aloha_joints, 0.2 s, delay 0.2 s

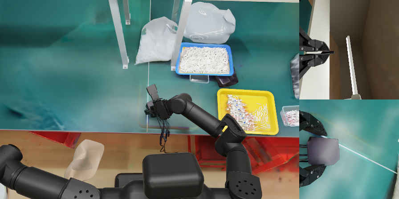R joints -50 -17 65 -79 -98 55 -54, 467 18 29, 31 15 -94, 44 -90 0, 79. L joints -83 72 -25 -73 50 44 -2, 582 711 762, 93 36 10, 37 -92 -14, 8. Camera 63 59 1277, 34 -1 -94, 2 -100 1
[-1.455, 1.254, -0.436, -1.271, 0.878, 0.772, -0.033, 0.07, -0.873, -0.298, 1.135, -1.382, -1.703, 0.964, -0.951, 0.73]

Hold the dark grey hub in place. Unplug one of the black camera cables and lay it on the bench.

[-1.264, 1.339, -0.514, -1.531, 1.059, 0.868, -0.281, 0.00, -0.873, -0.298, 1.135, -1.382, -1.703, 0.964, -0.951, 0.56]
